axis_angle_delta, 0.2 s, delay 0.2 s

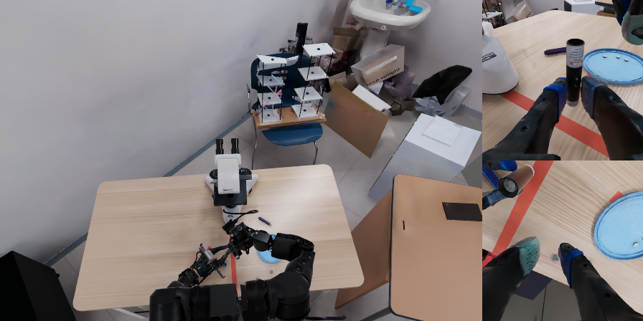R 239 -41 120, 1 1 -100, 54 -84 0, 20. L 263 11 80, 54 -84 0, -84 -54 0, 12. Camera -114 -37 1285, 56 -3 -83, -9 -100 -2

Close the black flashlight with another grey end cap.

right position: -4.2 -2.9 -2.5; rotation: -0.62 -0.01 0.78 0.3; gripper: 2.1
left position: 0.0 0.0 0.0; gripper: 0.0
